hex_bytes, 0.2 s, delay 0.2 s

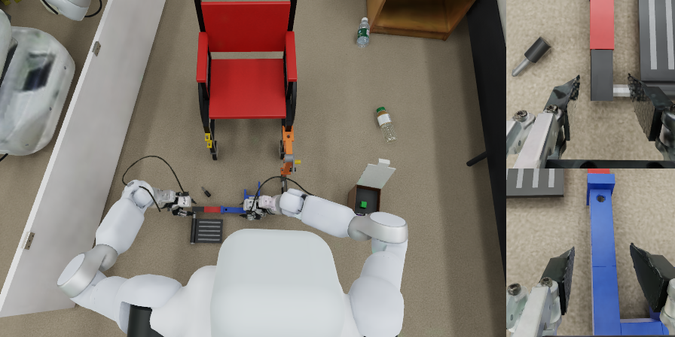R -48 1390 330, -66 75 9, 6 -7 100, 46. L -245 1386 337, 53 85 4, -2 5 -100, 44. Camera 1440, 0 94 35, 100 0 0

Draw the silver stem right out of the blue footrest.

80980286F8048047F9F8C8037FA8717F87F5802FFF
